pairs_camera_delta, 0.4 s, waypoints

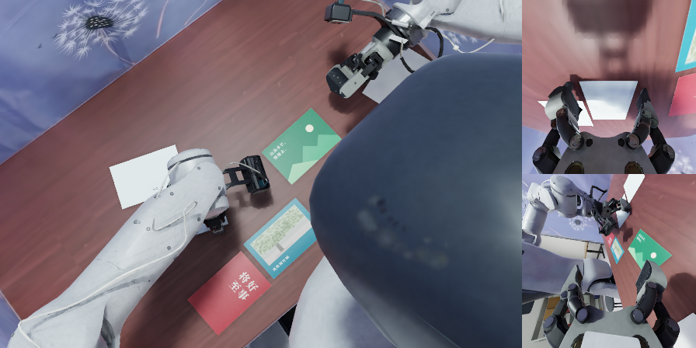R 137 -149 958, -72 68 14, -4 -24 97, 102. L -100 63 1063, 0 18 98, 33 93 -17, 102. Camera 1064, 0 -18 -98

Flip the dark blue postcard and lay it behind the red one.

R: position x=+0 y=+1 z=+0 rotation rx=-0.1 ry=+0.0 rz=+0.0 grip=+1 | L: position x=+2 y=+0 z=+1 rotation rx=-0.3 ry=+0.3 rz=-0.5 grip=-25
